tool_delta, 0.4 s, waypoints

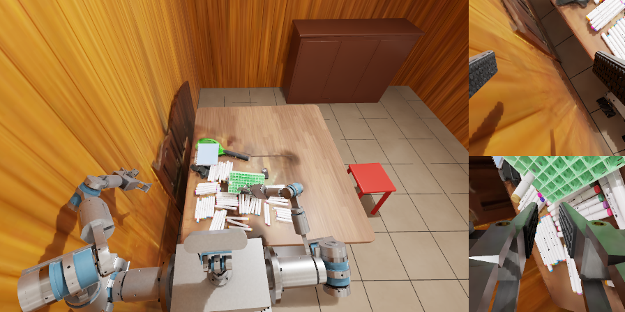R 32 1155 647, -61 67 41, 57 74 -36, 22. L -448 866 550, -2 83 56, 83 32 -46, 93. Camera 1325, -1 78 62, 100 1 0

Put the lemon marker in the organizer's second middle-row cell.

R487573470510481415501 L499502501
